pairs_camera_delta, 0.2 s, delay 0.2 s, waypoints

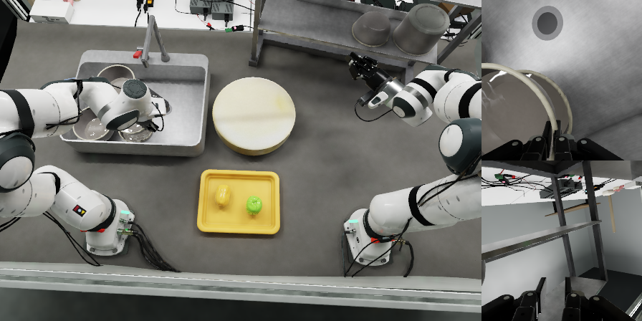R 425 -400 1126, -63 -73 26, -76 51 -41, 26. L -399 -141 1223, -21 23 95, 82 58 4, 8. Camera 1220, 1 -35 -94

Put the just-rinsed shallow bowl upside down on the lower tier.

R: position x=-66 y=+27 z=-24 rotation rx=-11.6 ry=-8.8 rz=-6.2 | L: position x=+14 y=-26 z=-51 rotation rx=-1.0 ry=+5.0 rz=+9.6 grip=-7
